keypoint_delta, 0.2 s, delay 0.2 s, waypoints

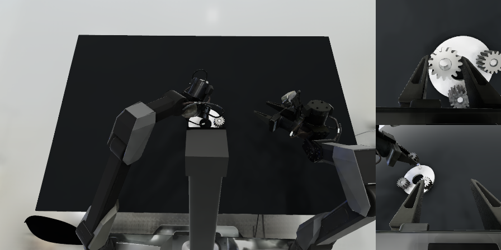R 242 754 376, -64 37 67, 76 21 61, 63. L 26 854 427, 19 88 44, 93 -1 -37, 42. Camera 923, -2 92 39, 100 2 0

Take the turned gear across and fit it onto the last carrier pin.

R500499500497501497503503503 L499505502487499508513498497
